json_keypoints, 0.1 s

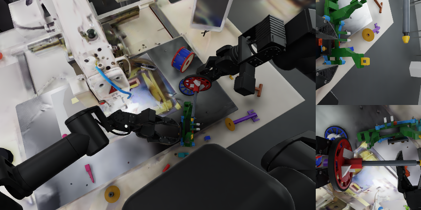R 360 -271 230, 30 36 -89, 57 68 46, 20. L 249 -126 98, -46 -74 -50, -84 54 -2, 51. Camera 137 14 757, 35 -19 -92, -47 -88 0
{"right": {"points": [325.0, -314.1, 336.2, 349.1, -285.0, 220.5, 371.9, -257.9, 239.0]}, "left": {"points": [303.3, -37.3, 158.3, 218.6, -106.6, 97.6, 278.6, -144.7, 99.0]}}

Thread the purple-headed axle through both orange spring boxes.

{"right": {"points": [324.9, -314.0, 336.2, 354.8, -278.3, 225.2, 366.2, -264.7, 234.4]}, "left": {"points": [295.4, -50.6, 152.8, 209.3, -119.2, 92.9, 270.3, -157.7, 92.7]}}
